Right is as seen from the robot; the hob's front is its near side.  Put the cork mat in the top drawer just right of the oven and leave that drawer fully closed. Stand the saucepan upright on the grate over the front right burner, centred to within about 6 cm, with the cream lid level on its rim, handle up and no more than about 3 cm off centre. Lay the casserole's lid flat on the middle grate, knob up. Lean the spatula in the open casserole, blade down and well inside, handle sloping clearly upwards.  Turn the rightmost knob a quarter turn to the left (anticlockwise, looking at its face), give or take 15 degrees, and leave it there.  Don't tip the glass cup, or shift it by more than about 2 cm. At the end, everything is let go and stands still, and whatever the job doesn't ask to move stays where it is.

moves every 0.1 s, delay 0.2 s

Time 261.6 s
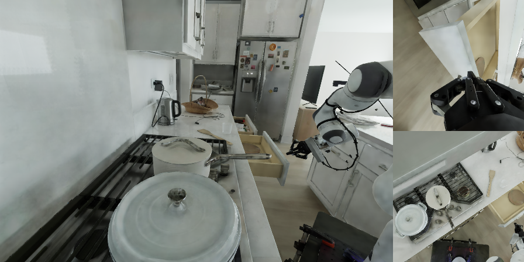C521 R645628492441565548450424543000e644507381

R510521519503499501500
R511519519
R512519518502500501500
R512519517
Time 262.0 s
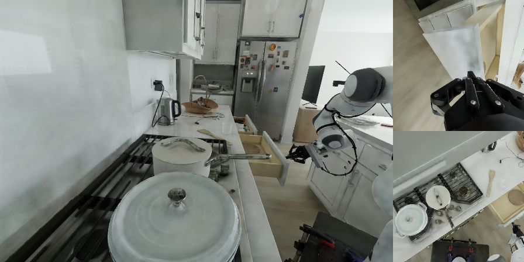C521 R643634492438563546450423539000e645511384

R513519517502500500500
R513519516
R513517517501501500500
R513514517
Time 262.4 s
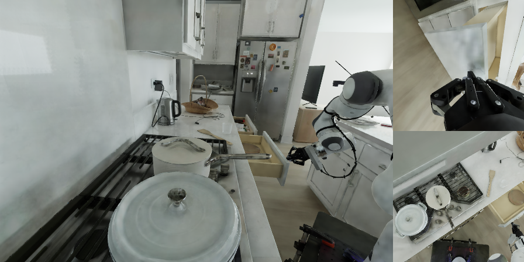C521 R642637492436562545450422537000e646513386

R513511517
R514510517
R514509516
R514509516
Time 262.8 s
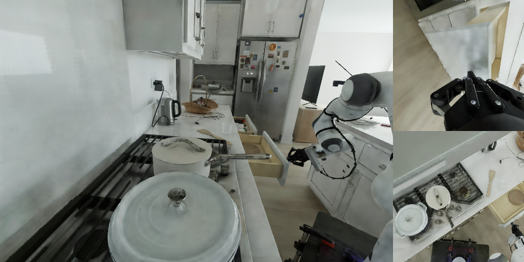C521 R642638492435562544450421536000e647514387

R514510515
R514510515
R514510515
R514510515
R514510515
R512509514
R508506513
R504502509
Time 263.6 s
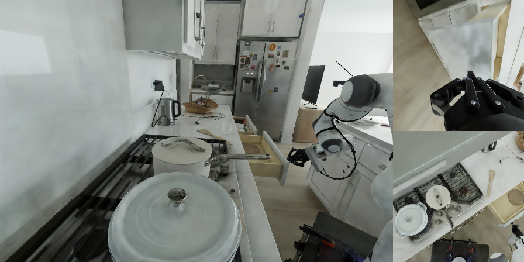C521 R643639493435562545450421536000e647515388

R501499506
R500497503
R499496502
R499496501
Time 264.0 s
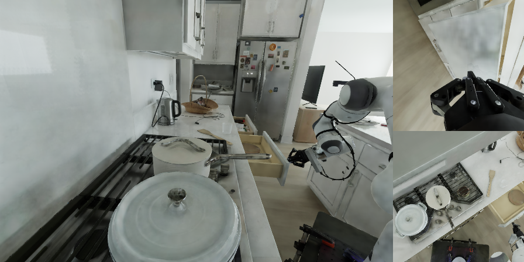C521 R646642495436562546450421536000e648518390

R499496500
R500496500
R500497499
R500497499
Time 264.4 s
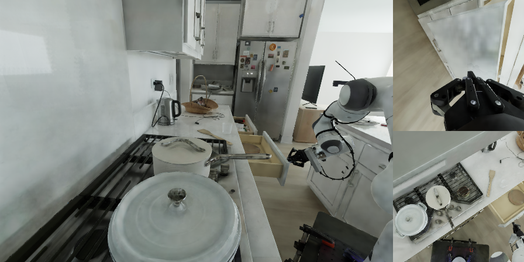C521 R645641496436561546450421536000e648518390

R500497499
R500497499
R500497499
R500497499
R500497499
R500497499
R500497499
R500498499
R500499498
R500500498
R500501497
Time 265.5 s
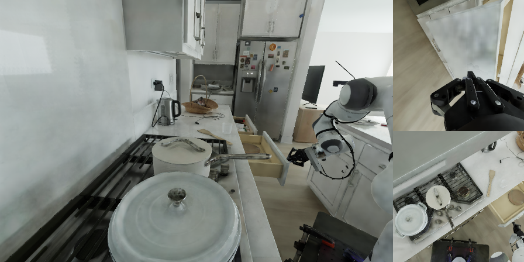C521 R646640496436561546451421536000e648518390

R500501497
R494501498
R487501498
R481501499
R478502499
R476502498
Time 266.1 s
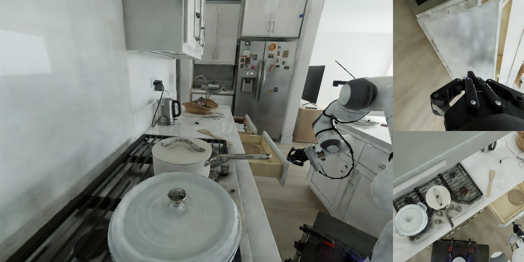C521 R644640497436561546451421536000e648518390

R473502497
R462501496500498501500
R451500497500497501500
R441500497500494502500
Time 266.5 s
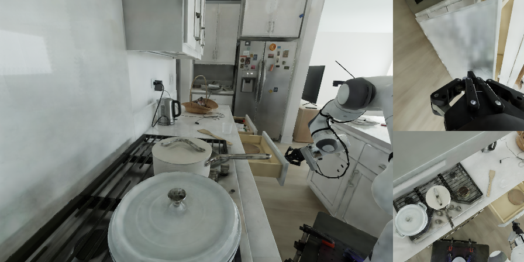C521 R641641498437562547450422537000e646518390

R434500498501492503500
R432500498501492503500
R432500498501491504500
R434501499502491503500
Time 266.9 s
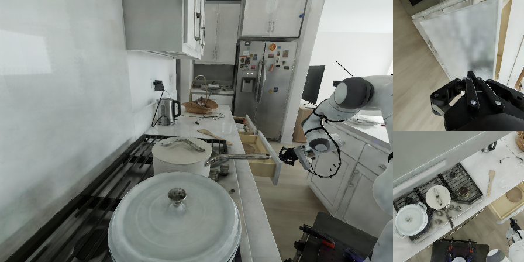C521 R630640499436561546450421535000e642517390

R437502500502491503500
R440503502502491503500
R442504504502491503500
R444506505502491503500
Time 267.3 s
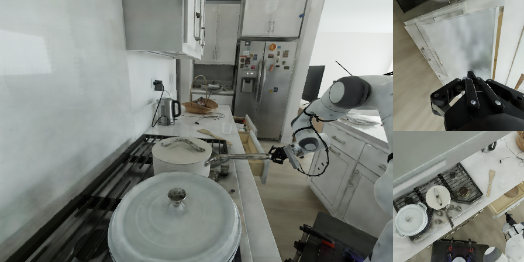C521 R614639499431559542450419532000e638517391

R444507507502492503500
R443508507502492503500
R442508507502492503500
R442508507502492503500
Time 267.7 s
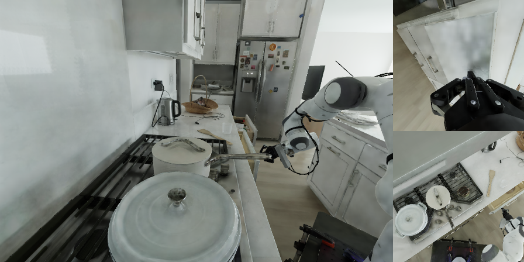C521 R600639499427557538450418527000e635519391

R444508506502492503500
R449508506501493503500
R462508505501495502500
R469508505500496502500
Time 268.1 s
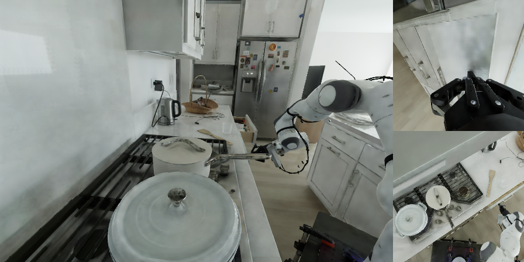C521 R584638501423554533450416522000e630522393

R475508505
R480509505
R485509505
R485509505
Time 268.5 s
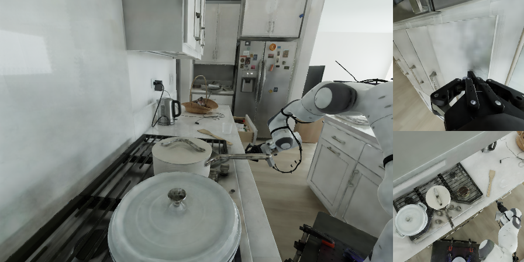C521 R575638501421553531451415519000e628524394

R485509505
R483509505
R481509505
R480509504
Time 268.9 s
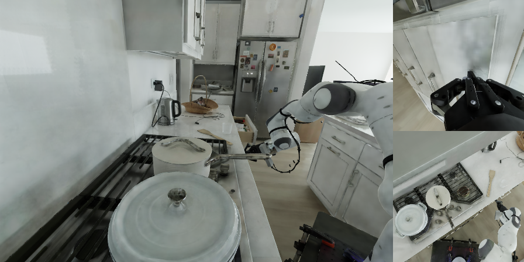C521 R574638502421553530451415519000e627524395

R480509504
R483509504
R486509504
R489509504
